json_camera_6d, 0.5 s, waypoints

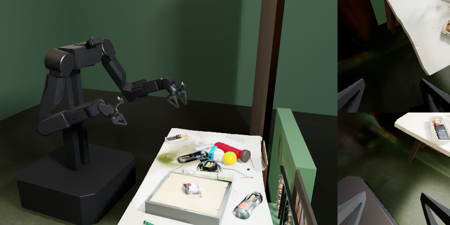R -268 49 1916, 67 53 52, 42 31 -86, 85. L 82 -51 2122, 49 86 -10, -63 27 -73, 85. Base. Camera 803, 0 -94 -34
{"right": {"position": [-0.268, 0.049, 1.916], "rotation": [0.614, -0.789, 0.014, 0.415, 0.308, -0.856], "gripper": 0.085}, "left": {"position": [0.082, -0.051, 2.122], "rotation": [0.603, -0.423, -0.676, -0.626, 0.275, -0.730], "gripper": 0.085}, "base": [0.000, 0.000, 0.000]}

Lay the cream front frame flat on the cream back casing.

{"right": {"position": [-0.268, 0.049, 1.916], "rotation": [0.614, -0.789, 0.014, 0.415, 0.308, -0.856], "gripper": 0.086}, "left": {"position": [0.082, -0.051, 2.122], "rotation": [0.603, -0.423, -0.676, -0.626, 0.275, -0.730], "gripper": 0.085}, "base": [0.025, 0.002, -0.008]}
